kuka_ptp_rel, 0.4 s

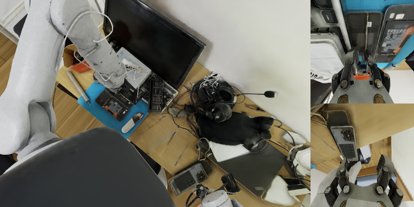R joints 51 -54 -85 -133 82 30 -1, 229 -268 92, 0 0 -100, -23 -97 0, 88. L joints 150 63 -95 -115 15 1 -14, 262 307 22, -1 0 -100, -99 -16 0, 12. Camera 203 -11 1010, 14 16 -98, 75 -66 0

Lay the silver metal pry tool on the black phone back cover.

R: GRIP(88.2)
L: PTP_REL {A1 -2.76, A2 -0.15, A3 0.58, A4 -1.36, A5 -0.31, A6 -1.19, A7 -0.27}
L: GRIP(10.6)
